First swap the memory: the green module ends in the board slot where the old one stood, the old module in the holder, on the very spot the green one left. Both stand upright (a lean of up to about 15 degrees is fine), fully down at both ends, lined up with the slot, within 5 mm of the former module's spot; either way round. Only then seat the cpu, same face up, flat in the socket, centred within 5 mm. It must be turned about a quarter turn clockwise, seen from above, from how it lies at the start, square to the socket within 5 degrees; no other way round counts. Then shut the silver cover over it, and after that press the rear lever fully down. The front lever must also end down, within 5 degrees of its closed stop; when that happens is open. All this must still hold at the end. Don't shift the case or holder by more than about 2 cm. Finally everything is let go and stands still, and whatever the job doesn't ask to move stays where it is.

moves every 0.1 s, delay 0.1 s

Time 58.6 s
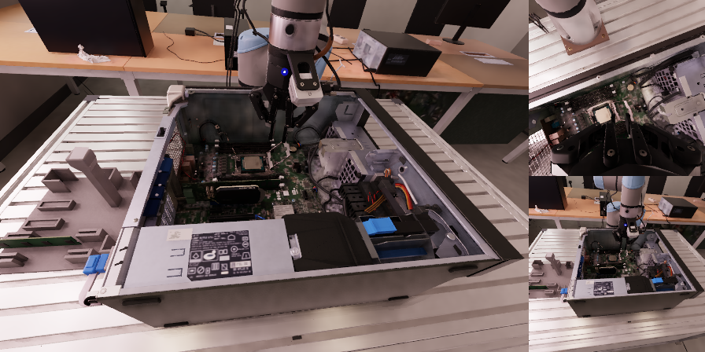C547 R509569345500600500598500480025

R520516503500469500500
R513521503500481500500
R508524502500490500500
R505522501500495500500
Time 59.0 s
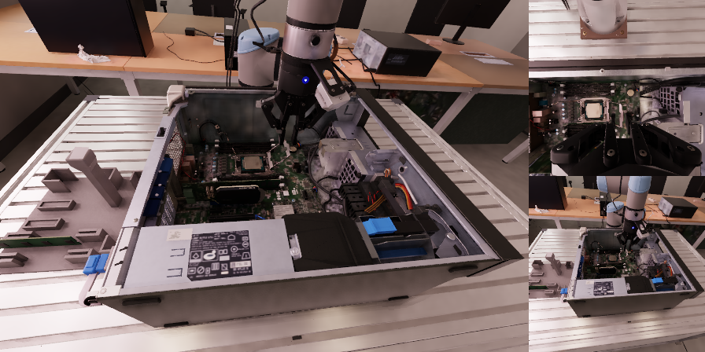C547 R514573346500600500599500510025

R503519501
R502513501
R501509501
R501505501
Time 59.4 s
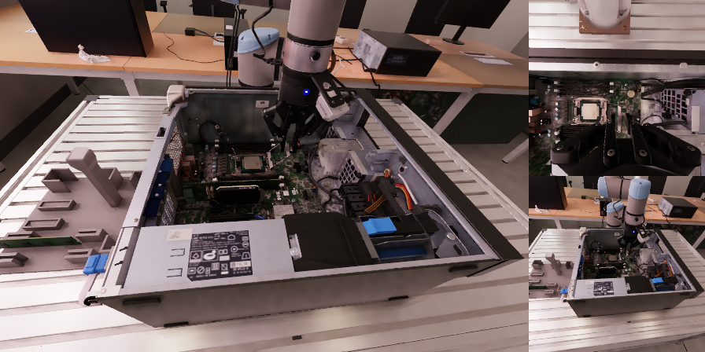C547 R515577346500600500599500512025

R500503501
hold
hold
hold
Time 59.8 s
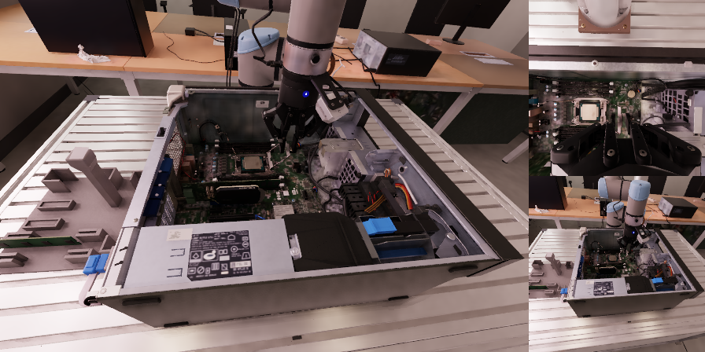C547 R515578346500600500599500512025

R496500500
R491499499
R483495498
R476491497
R470489497
R465488495
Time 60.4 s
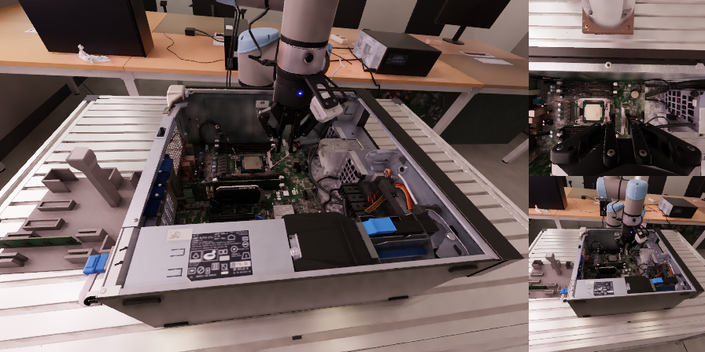C547 R510577346500600500599500512025

R464492495
R464497495
R464504495
R464511495
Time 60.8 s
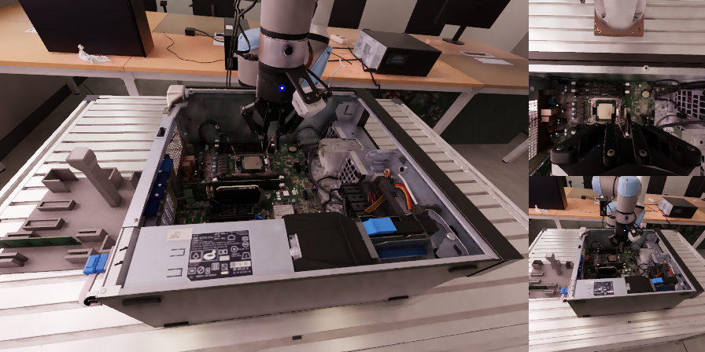C547 R502575345500600500599500512025

R466516496
R469520497
R474519498
R479518498
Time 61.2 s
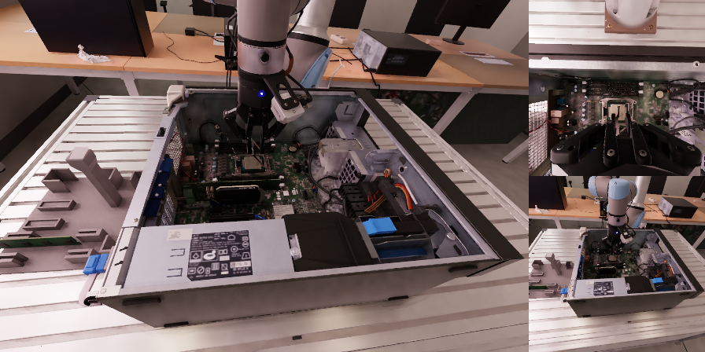C547 R494579344500600500599500512025

R483515498
R486512499
R488508499
R489506499
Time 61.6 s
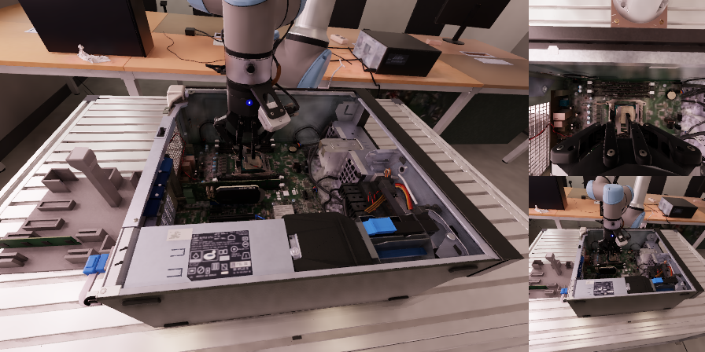C547 R490583343500600500599500512025

R492503499
R495502499
R497501500
hold
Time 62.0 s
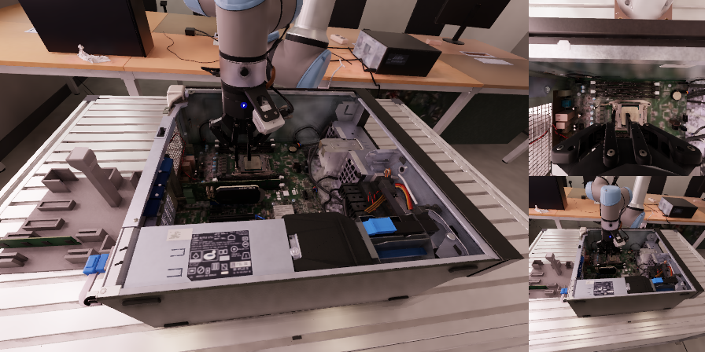C547 R488583343500600500599500512025

hold
R493496499500500503476
R486491498501500507476
R472482495501500514476
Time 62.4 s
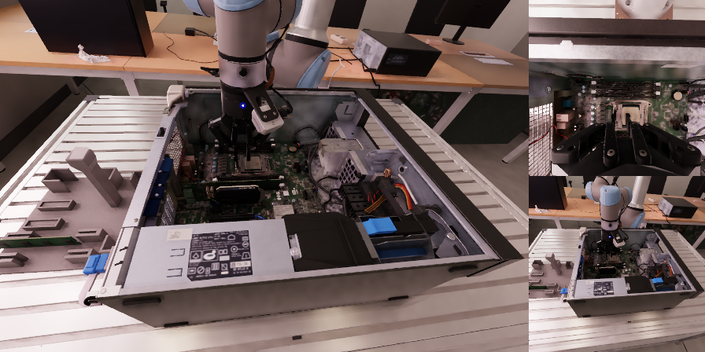C547 R487583343499600500599501512025

R460473493502500520490
R457471495502500521488
R458471498502500520500
R467477510505500515500
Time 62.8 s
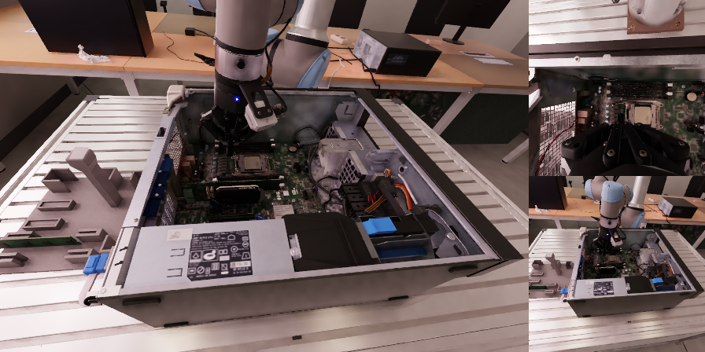C547 R478578342483599502598516513001

R476484521508501511500
R485490527509501507500
R491494530510501504500
R494496525508501502500
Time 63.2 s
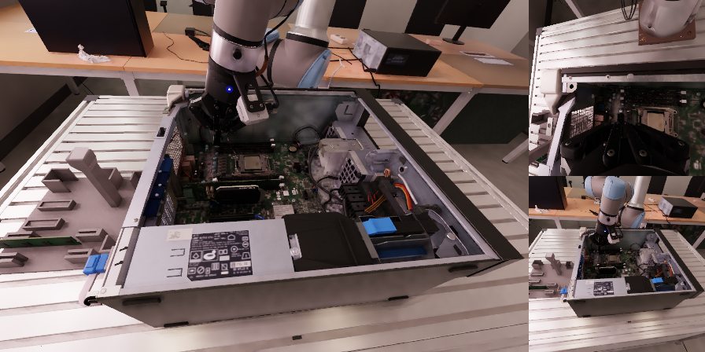C547 R473574347475596508596524514001

R497498521507501501500
R498499514505501501500
R499500509
R500500505
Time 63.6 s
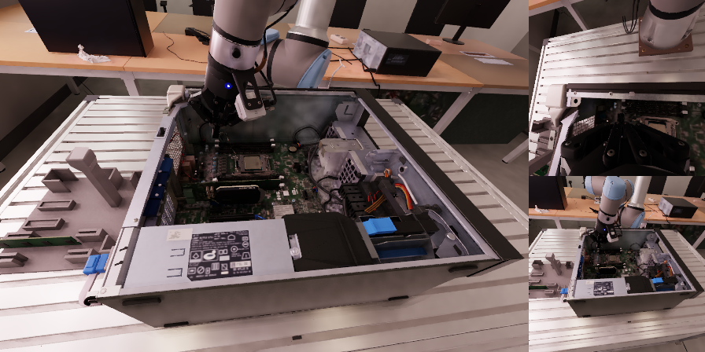C547 R472574352474596514596524514001

R500500502
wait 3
R508499501500500497500
R516498502500500493500
R526496503501501489500
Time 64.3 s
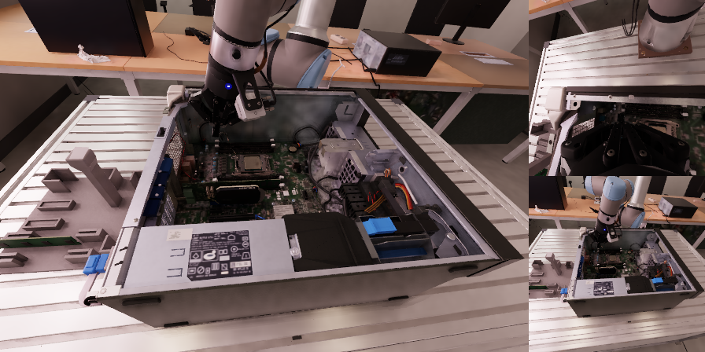C547 R473574352475596515596523514001

R534495503501501486500
R539498504501501484500
R542501504502502483500
R543507505501501485500
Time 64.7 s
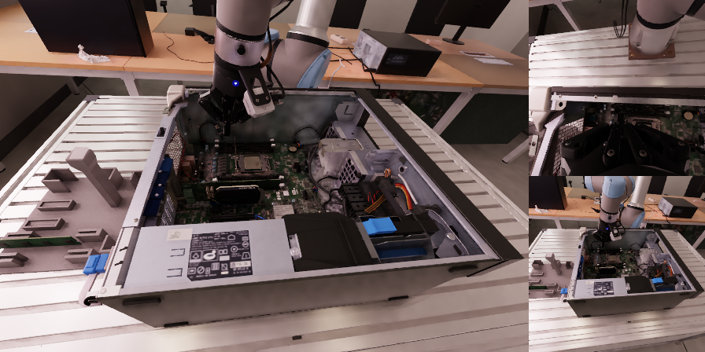C547 R481573353486598516598511513001

R542513504501501487500
R538519504501501491500
R535526504501501494500
R529530504501500497500
